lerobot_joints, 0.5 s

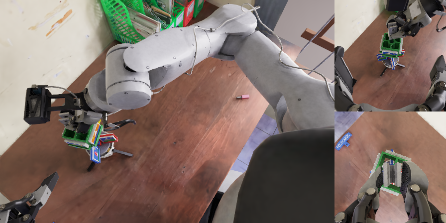R joints -2 -45 25 -110 -16 33 68, 515 -100 381, 62 34 -71, 47 -88 0, 26. L joints 16 -55 -55 -95 0 -24 -66, 483 31 503, 25 -88 -41, -96 -29 3, 113. Camera 229 -14 903, 12 -34 -93, -94 -34 0
{"right_j1.pos": -2.3, "right_j2.pos": -44.8, "right_j3.pos": 25.0, "right_j4.pos": -110.1, "right_j5.pos": -15.5, "right_j6.pos": 32.9, "right_j7.pos": 68.4, "right_grip.pos": 21, "left_j1.pos": 16.4, "left_j2.pos": -54.6, "left_j3.pos": -54.6, "left_j4.pos": -94.6, "left_j5.pos": -0.2, "left_j6.pos": -24.1, "left_j7.pos": -66.1, "left_grip.pos": 94}

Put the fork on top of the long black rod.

{"right_j1.pos": -1.9, "right_j2.pos": -44.0, "right_j3.pos": 23.2, "right_j4.pos": -110.6, "right_j5.pos": -14.8, "right_j6.pos": 33.2, "right_j7.pos": 66.5, "right_grip.pos": 0, "left_j1.pos": 16.4, "left_j2.pos": -54.6, "left_j3.pos": -54.6, "left_j4.pos": -94.6, "left_j5.pos": -0.2, "left_j6.pos": -24.1, "left_j7.pos": -66.1, "left_grip.pos": 94}
